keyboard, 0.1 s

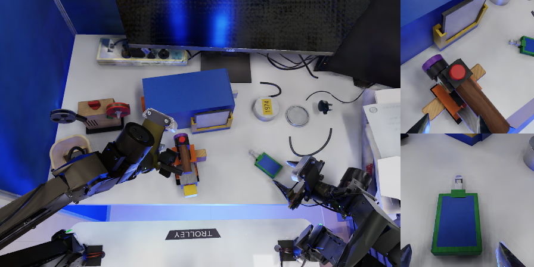R 264 822 205, -68 48 56, 64 0 77, 71. L -59 666 217, 47 77 44, 83 -22 -51, 39. Camera 856, 2 93 37, 100 -3 0

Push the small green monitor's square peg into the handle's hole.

L> d5 r6 k2 q3 j1 z5
